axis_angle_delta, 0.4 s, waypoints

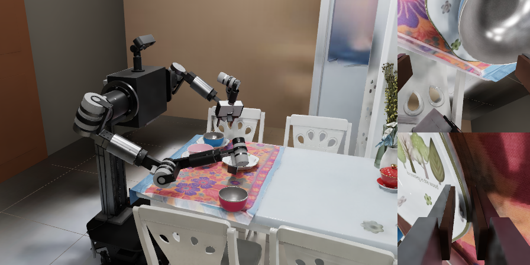R 538 -32 33, -20 64 -74, -7 -76 -64, 11. L 391 279 144, -31 32 -90, -81 -58 7, 73. Camera 940 -1681 836, -32 88 -34, 94 34 0

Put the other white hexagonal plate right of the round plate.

right position: -0.1 -0.1 4.6; rotation: -0.70 0.71 -0.04 0.3; gripper: 0.0
left position: 0.0 0.0 0.0; gripper: 7.3
